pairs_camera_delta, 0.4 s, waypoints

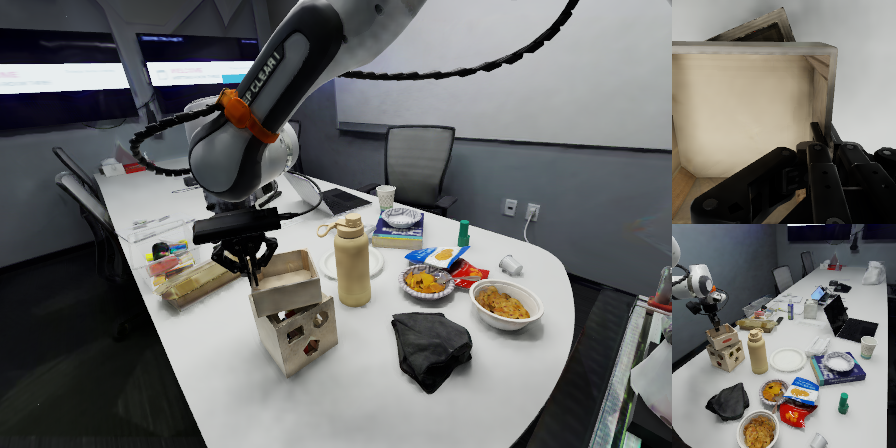R -172 117 592, 9 90 42, -96 19 -20, 6. Camera 542, -9 -90 -42

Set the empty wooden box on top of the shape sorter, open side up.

position x=+0 y=+13 z=+5 rotation rx=+0.1 ry=+0.0 rz=+0.1 grip=-6
